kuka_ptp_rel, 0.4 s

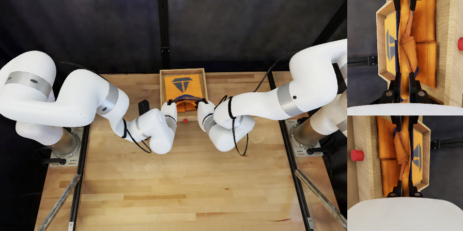R joints 29 18 -24 50 -70 51 235, 139 -62 82, 80 19 -57, 58 0 81, 12. L joints -1 18 -4 53 75 59 123, 140 57 81, 80 -17 -57, -58 -1 -81, 12. Camera -327 70 964, 43 -2 -90, -4 -100 0

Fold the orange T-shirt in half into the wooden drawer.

R: PTP_REL {A1 0.26, A2 0.50, A3 0.11, A4 0.16, A5 -0.05, A6 0.41, A7 0.53}
R: GRIP(0.0)
L: PTP_REL {A1 -0.21, A2 0.14, A3 -0.10, A4 -0.08, A5 -0.01, A6 0.17, A7 -0.25}
L: GRIP(0.0)
